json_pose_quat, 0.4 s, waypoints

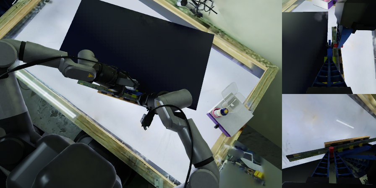R 390 -15 53, -8 34 -94, -32 88 34, 13. L 402 53 56, 25 -67 -70, -93 -35 0, 0. Camera 249 -66 927, 18 9 -98, 60 -80 4
{"right": {"position": [0.390, -0.015, 0.053], "rotation": [0.009, 0.167, -0.970, -0.176], "gripper": 0.013}, "left": {"position": [0.402, 0.053, 0.056], "rotation": [0.219, 0.759, -0.524, 0.318], "gripper": 0.000}}

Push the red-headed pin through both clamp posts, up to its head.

{"right": {"position": [0.399, -0.011, 0.053], "rotation": [0.003, 0.166, -0.970, -0.178], "gripper": 0.000}, "left": {"position": [0.401, 0.054, 0.055], "rotation": [0.219, 0.759, -0.525, 0.316]}}
